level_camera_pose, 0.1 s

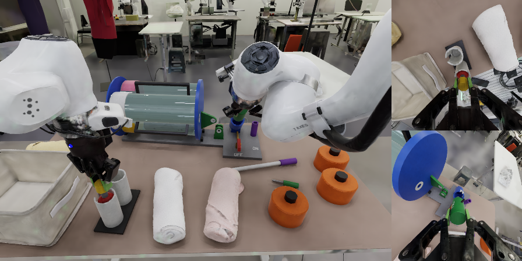R 148 369 659, 8 72 69, 86 -40 31, 43. L -243 416 378, 0 100 0, 93 0 -37, 28. Camera 568, -1 57 82, 100 2 0
R537592415508572569586460531043 L439604345500600500593500463028

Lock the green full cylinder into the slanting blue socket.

R537592415508572569586460531003 L439606344500600500593500463000
